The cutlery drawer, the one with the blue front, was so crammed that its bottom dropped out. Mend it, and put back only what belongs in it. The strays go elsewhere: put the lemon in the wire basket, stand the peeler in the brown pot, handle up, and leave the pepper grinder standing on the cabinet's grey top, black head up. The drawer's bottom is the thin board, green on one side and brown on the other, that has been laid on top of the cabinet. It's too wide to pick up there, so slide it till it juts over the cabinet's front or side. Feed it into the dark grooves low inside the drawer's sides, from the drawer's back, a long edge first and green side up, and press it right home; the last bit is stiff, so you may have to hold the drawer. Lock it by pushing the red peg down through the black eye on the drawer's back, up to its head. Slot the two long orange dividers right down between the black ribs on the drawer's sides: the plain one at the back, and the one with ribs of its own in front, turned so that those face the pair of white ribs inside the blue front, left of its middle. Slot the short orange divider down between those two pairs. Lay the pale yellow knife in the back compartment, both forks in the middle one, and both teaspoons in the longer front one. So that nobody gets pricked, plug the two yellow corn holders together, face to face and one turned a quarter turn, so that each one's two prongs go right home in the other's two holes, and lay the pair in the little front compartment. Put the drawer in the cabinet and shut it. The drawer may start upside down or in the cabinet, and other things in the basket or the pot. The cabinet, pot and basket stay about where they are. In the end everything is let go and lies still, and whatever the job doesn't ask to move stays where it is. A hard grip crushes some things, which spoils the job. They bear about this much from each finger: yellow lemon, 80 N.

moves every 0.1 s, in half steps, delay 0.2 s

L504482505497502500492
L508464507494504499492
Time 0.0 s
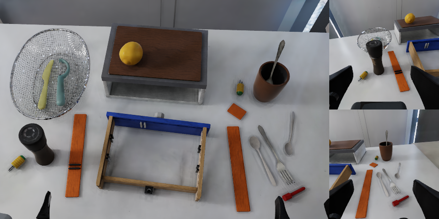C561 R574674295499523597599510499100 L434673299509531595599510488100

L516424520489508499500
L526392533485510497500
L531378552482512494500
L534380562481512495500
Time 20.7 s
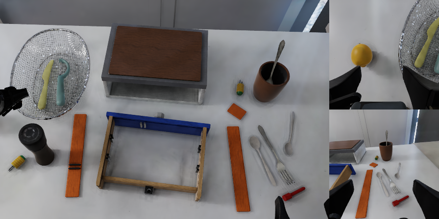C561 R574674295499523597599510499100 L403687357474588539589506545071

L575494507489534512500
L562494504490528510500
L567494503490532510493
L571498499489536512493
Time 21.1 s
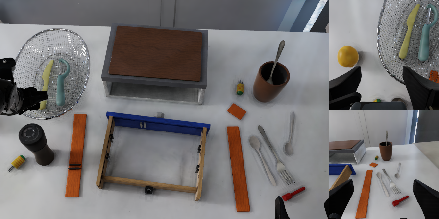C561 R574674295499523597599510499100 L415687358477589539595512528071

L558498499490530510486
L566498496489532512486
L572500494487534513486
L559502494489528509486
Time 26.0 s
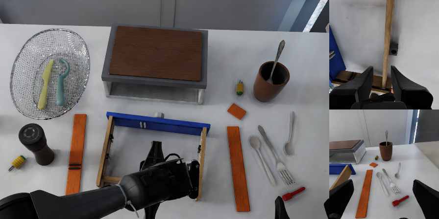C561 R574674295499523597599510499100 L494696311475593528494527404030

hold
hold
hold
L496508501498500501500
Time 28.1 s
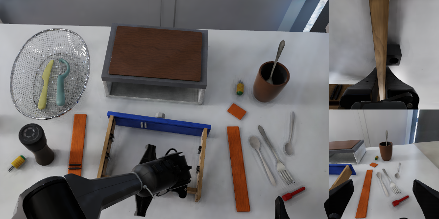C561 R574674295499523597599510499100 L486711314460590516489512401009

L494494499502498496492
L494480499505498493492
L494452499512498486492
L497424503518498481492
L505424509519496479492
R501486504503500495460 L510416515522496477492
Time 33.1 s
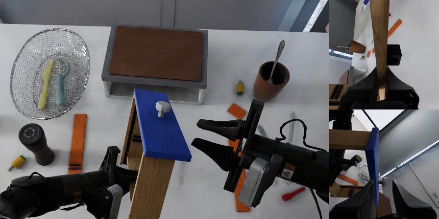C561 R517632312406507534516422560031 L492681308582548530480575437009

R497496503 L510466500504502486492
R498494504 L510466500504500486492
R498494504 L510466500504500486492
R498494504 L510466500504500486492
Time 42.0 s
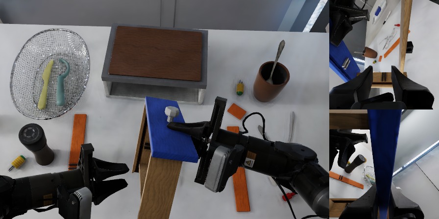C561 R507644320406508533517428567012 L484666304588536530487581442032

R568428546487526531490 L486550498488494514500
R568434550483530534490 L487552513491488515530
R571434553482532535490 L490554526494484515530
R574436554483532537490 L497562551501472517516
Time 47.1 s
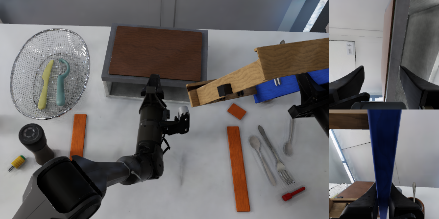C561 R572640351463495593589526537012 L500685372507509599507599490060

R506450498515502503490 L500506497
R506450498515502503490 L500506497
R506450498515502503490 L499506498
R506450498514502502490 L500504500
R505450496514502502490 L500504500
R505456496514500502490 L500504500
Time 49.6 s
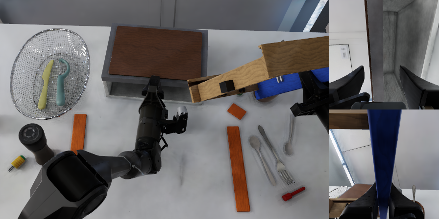C561 R573638351464492593589526536012 L499693378508514599500599486060

R500466497510500500490 L504502559502498499485
R502468496510500500490 L501514543502498499485
R502468496510500500490 L500524526502498499492
R502466496510500500490 L498536514
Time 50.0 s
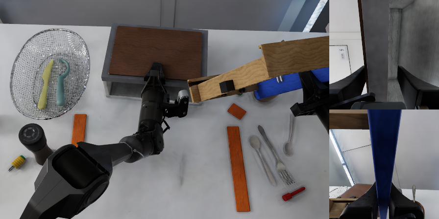C561 R573638351464492593589526536012 L500694389508513599500599487050

R502466496510500500490 L496540508
R502466496510500500490 L494544505
R502468496510500500490 L494542502493500501500
R502466496510500500490 L493542501493500501500
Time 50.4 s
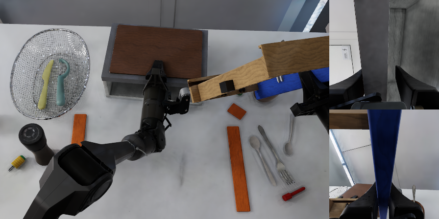C561 R573638351464492593589526536012 L501694391508508599501600492046

R500470497508500501490 L492542496490500500500
R500472497508500501490 L492542491490500500500
R500474497508500501490 L491544479488500502500
R500474497507500499490 L491546466488500502500
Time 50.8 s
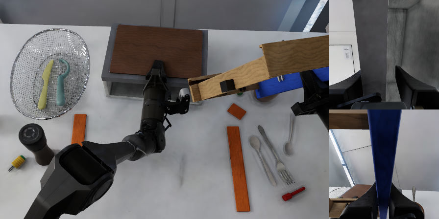C561 R573637351464492593590526537012 L501694391508507599502600493046

R500476497507500499490 L487546459488498502500
R500476497508500501490 L491544453488498502500
R500476497508500501490 L494546451488500502500
R500476497507500499490 L496546450487500500500
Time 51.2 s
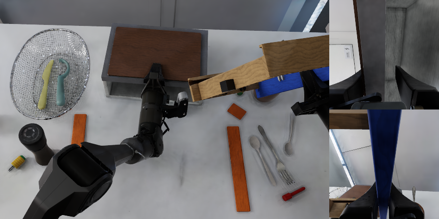C561 R573637351464492593590525537012 L500694388508506600501600494046

R500478497506500501490 L496546450487500500500
R500478497506500501490 L496546450486500501500
R502478499506500501490 L496546450486500501500
R500478497506500501490 L494546451487500503500
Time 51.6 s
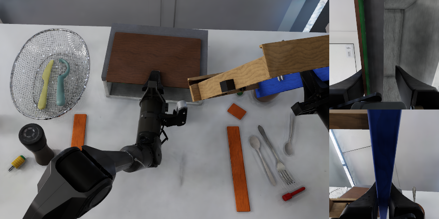C561 R573636351464491593589525537012 L499694382508506600501600494046

R500478497506500501490 L495546458488500502500
R502478496506500501490 L495544465488498502500
R500478497506500501490 L496544475486498501500
R500478497506500501490 L496544483486498501500
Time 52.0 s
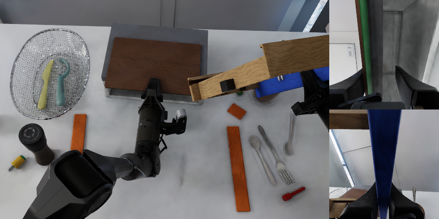C561 R573636351464491593589526537012 L499694377508505600501600495046

R500478497507500499490 L496534485486500501500
R500478497507500499490 L497524487486500501500
R500478497507500499490 L496512488486500501500
R500478497507500499490 L497502490487500503500
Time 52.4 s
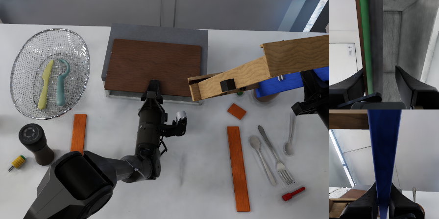C561 R573636351464491593589526537012 L499694375508506600502600494046

R500478497507500499490 L498496491490500503500
R500480497 L498490494493498501500
R502486499 L497484497
R503492500 L499484498
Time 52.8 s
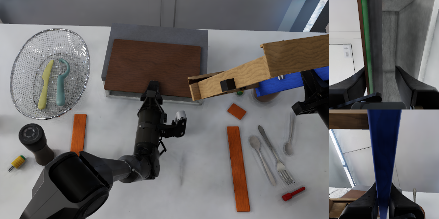C561 R572635351464490593589525537012 L498694374508511599500599489046

R503496500 L500480503506498498500
L499476506513498497500
L499476506515498496500
L499474506516498495500
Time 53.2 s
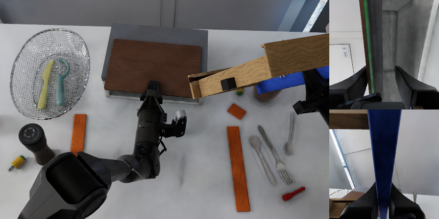C561 R572634351464488592589524538012 L498693374508512599499599488046

L499474506518498493500
L499474506516498495500
L501476504513498494500
L501478504508498494500
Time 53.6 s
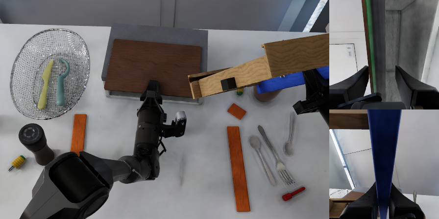C561 R573634351464488592589524538012 L498692374508507599499600493046

L501480504508498494500
L501480504506498495500
L501480504506498495500
L501482504506498495500
L501482504506498495500
L501480504506498495500
L501480504506498495500
L501482504506498495500
L501482504506498495500
L501482504506498495500
L501482504506498495500
L501482504506498495500
L500484503505500496500
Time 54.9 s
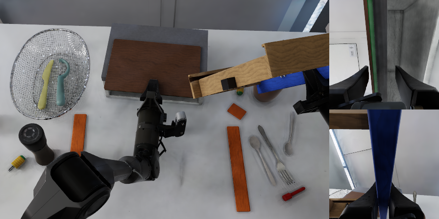C561 R573633351464488593589524538012 L498692375508505600499600495046

L498490501
L498494501
L498496501
L498496501
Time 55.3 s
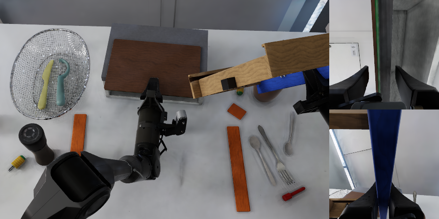C561 R573633351464488593589524538012 L498690375508503600500600497046

L498496501
L498496501
L498496501
L498496501
L498496501
L497496497
L498494494
L494496489
L490498485502502499500
L490500485
L493500485
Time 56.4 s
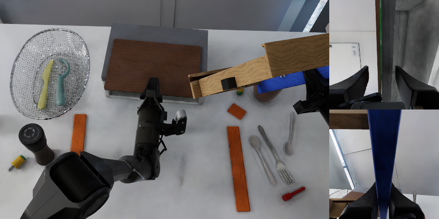C561 R573634351464488593589524538012 L498689375508502600501600498046

L494500489503500500460
L494500492503498500460
L495500494503498500469
L496500495503500500489
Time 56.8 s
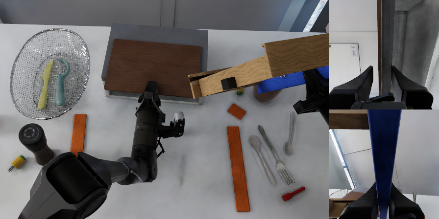C561 R573634351464488593589524538012 L497689373509503600502600497020

L498508494
L498508494
L496508495
L497498493
L497492490
L493472488499498498497
L491452489497498497497
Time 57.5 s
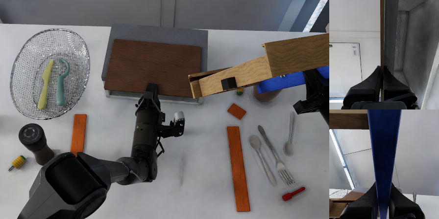C561 R573633351464488593589524538012 L497688373509502600502600497003

L480436501488498489497
L470428514481496482497
L462428523473498473497
L451432529468498469497
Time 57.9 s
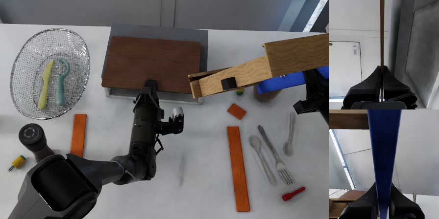C561 R573633351464488593589524538012 L496681372509505599506600494003

L457428527467502465497
L466422522470506463497
L478416510473512463497
L484414503474518462497
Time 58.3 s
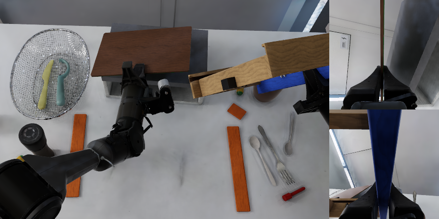C561 R573633351464488593589524538012 L490670376510521597523595477003

L492410491476522463497
L496408483476526463497
L502406470478530463497
L506406459481534467497
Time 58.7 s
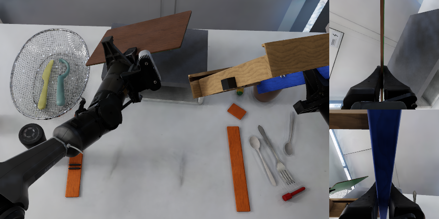C561 R573633351464488593589524538012 L487657377524532592539584461003

L509406444482536468497
L511408434485538468497
L513410420486540470497
L513410410487544472497
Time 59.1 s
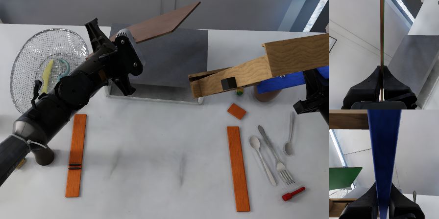C561 R573633351464488593589524538012 L486642371544536582545570445003

L513422408488542476497
L512430406491540479497
L512440413493536482497
L511448412493534482497
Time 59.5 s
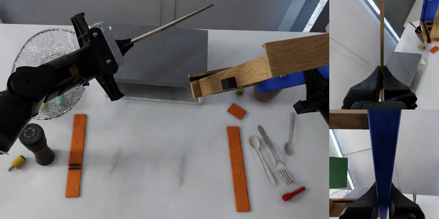C561 R573633351464488593589524538012 L486630358564534569542559431003

L509452408493534485497
L508456404493534485497
L509470428494526489497
L509476431494524489497
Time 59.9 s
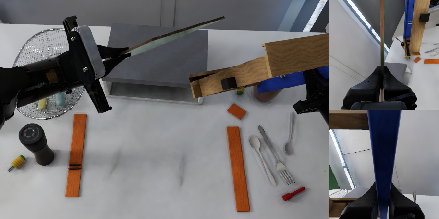C561 R573633351464488593589524538012 L486622345577531556534554423003

L509480434494522489497
L509478431493522488497
L510480438496520488497
L513482449496518488497
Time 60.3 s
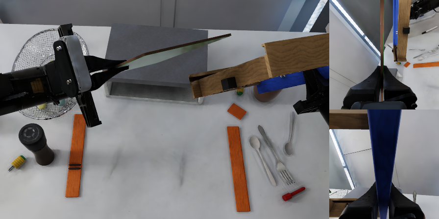C561 R573633351464488593589524538012 L486619336583530547528551419003

L515488458495516491497
L516490462497516493497
L513490469497512493497
L517492476498510491497
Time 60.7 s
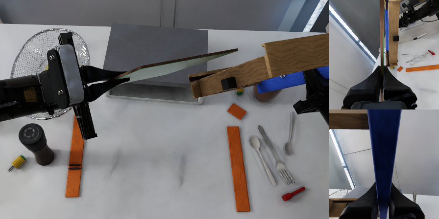C561 R573633351464488593589524538012 L487617330587528540523549416003

L520492484499508493497
L524494488499508493497
L522494490498508494497
L519494495499506496497
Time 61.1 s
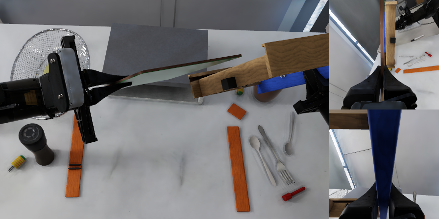C561 R573633351464488593589524538012 L489617328588528538521548415003

L517494499499504496497
L514494499501502494497
L512492498501502494497
L509492498501502494497
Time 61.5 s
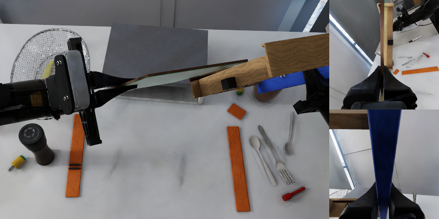C561 R573633351464488593589524538012 L491618327589528536520548414003

L507492497499504496497
L509492495499504496497
L509492495498504494497
L509492495498504494497
L509492495498504494497
L509492495498504494497
L509492495498504494497
L506494495499504496497
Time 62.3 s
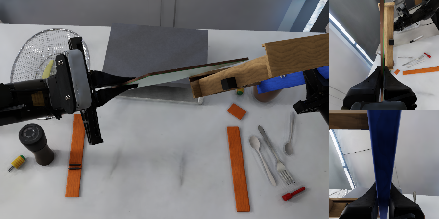C561 R573633351464488593589524538012 L491617327589528537521548415003

L506494495
L505496496
L503496497
L502496496
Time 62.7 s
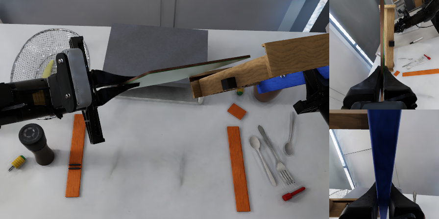C561 R573633351464488593589524538012 L491617327589526536521547414003

L502498496
L500498497
L500498497
L500498497
L500498497
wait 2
L505496496500502497497
L507494497499502496497
L512492496497502493497
L516492495497502493497
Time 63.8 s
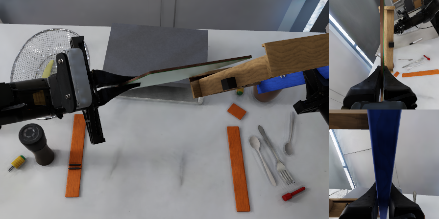C561 R573633351464488593589524538012 L492616327590525536521547414003

L513496497496500495497
L511500501
L509504505
L508504509
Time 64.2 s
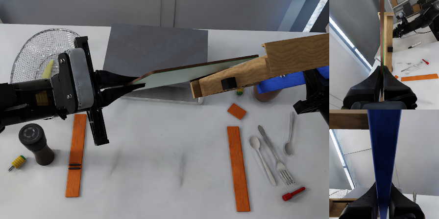C561 R573633351464488593589524538012 L494615326591523534521545413003

L505502509
L503502507
L502500506
L501498504
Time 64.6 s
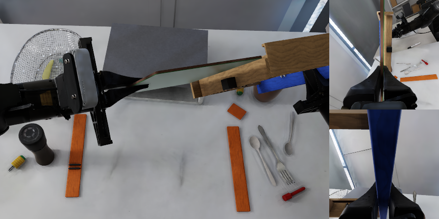C561 R573633351464488593589524538012 L495616326591523533520544413003

L499498506
L499498506
L499498506
L499500506
L499500506
L499500506
L501500504
hold
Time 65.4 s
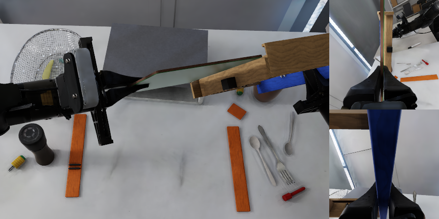C561 R573633351464488593589524538012 L495616326591523534521544413003

hold
hold
hold
hold
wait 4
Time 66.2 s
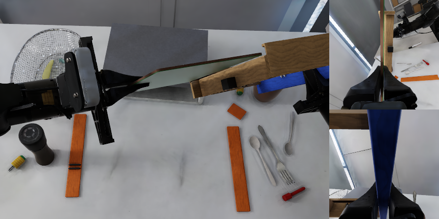C561 R573633351464488593589524538012 L495616327591523534522544413003

L497498500
L496498501500500497497
hold
L498500501
L498504501
L500506503
L498506501
L497504503
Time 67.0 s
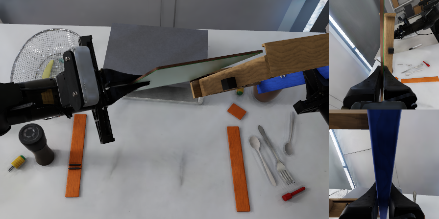C561 R573633351464488593589524538012 L496615327591522534522544413003

L498504501
L498504501
L498504501
L498504501
L498504501
L498504501
L498504501
L498504501
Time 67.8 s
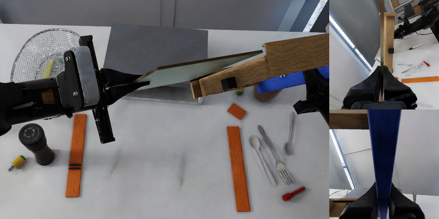C561 R573633351464488593589524538012 L496615327591522534522544413003

L497504500
L497504500
hold
hold
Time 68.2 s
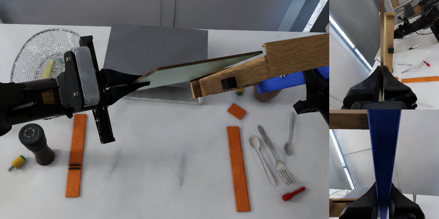C561 R573633351464488593589524538012 L496616327591522534522544413003

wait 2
L497498500
L494498502500498503497
L496498501
L498498501
hold
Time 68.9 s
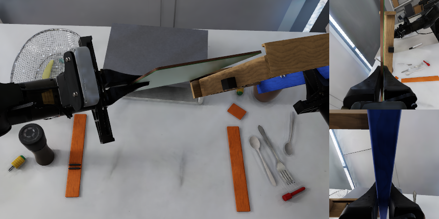C561 R573633351464488593589524538012 L495616327591522535522544413003

L501496502
hold
hold
L500496503
L500496503
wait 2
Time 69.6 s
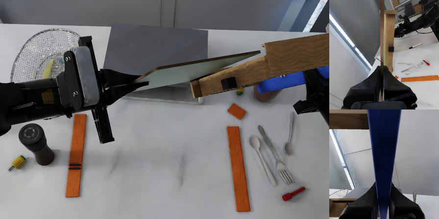C561 R573633351464488593589524538012 L495616327591523535523544413003

hold
hold
hold
hold
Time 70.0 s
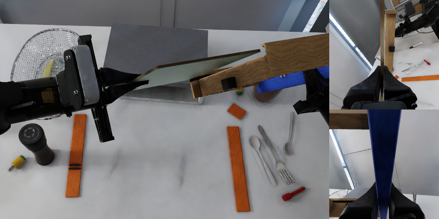C561 R573633351464488593589524538012 L495616328591523535523544413003

L502500499
L504500499
L506502498
L509502498
L509502498
L513502500
L514502502
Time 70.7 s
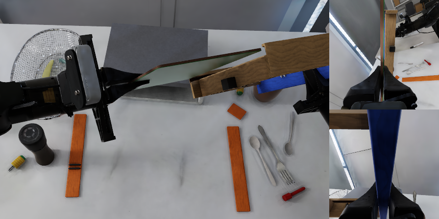C561 R573633351464488593589524538012 L496616328591523536523544413003

L514502502
L514504502
L514504502
L514502502
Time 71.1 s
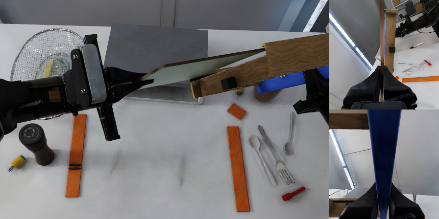C561 R573633351464488593589524538012 L497616329591523536523544413003

L513500500
L510498500
L506498498
L503498497
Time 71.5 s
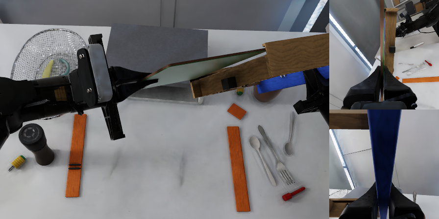C561 R573633351464488593589524538012 L499617329591523536523544413003

L503498497
L503498497
L503498497
L503498497
L503498497
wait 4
L504500499
L507500499
L514502502
L518502503
L523502507
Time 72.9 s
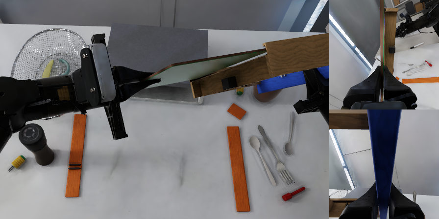C561 R573633351464488593589525538012 L500617330591523536523544413003

L527502509
L538506513
L547508517
L555510520
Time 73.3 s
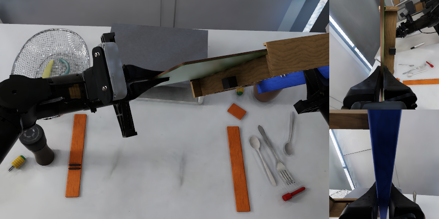C561 R573633351464488593589525537012 L504618331591523535523544413003

L557510521
L559510522
L559510522
L560510521
